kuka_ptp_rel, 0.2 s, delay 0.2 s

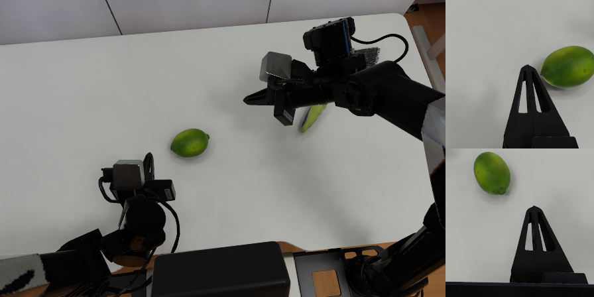R joints 18 106 -75 18 44 -45, 350 -93 146, 22 80 -55, 97 -23 6, 0. L joints -62 95 -22 -44 54 -26, 264 115 105, 94 -10 -33, -9 -100 3, 0. Camera 66 -7 673, 34 -4 -94, -11 -99 0

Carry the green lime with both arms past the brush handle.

R: PTP_REL {A1 0.97, A2 5.63, A3 -5.81, A4 2.92, A5 2.28, A6 -2.70}
L: PTP_REL {A1 -2.45, A2 3.57, A3 -0.87, A4 -1.97, A5 1.95, A6 -1.14}
